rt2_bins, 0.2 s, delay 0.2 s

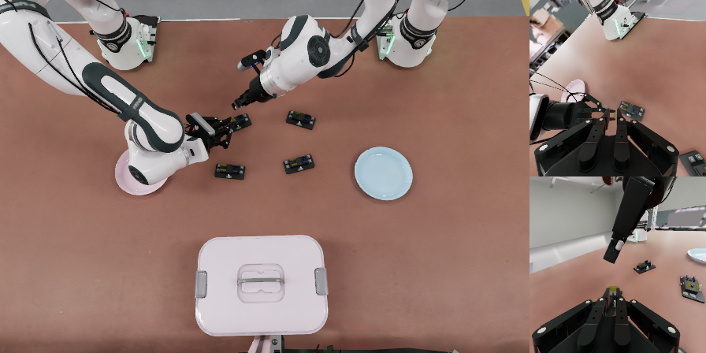R 335 -112 89, -69 60 -41, 69 72 -9, 16. L 309 -80 157, -11 -61 -79, -69 62 -38, 18. Camera 869 28 1034, -35 -3 -94, -1 100 -2

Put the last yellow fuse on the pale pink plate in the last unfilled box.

0 128 128 128 128 128 128 255 128 128 128 128 128 128 204
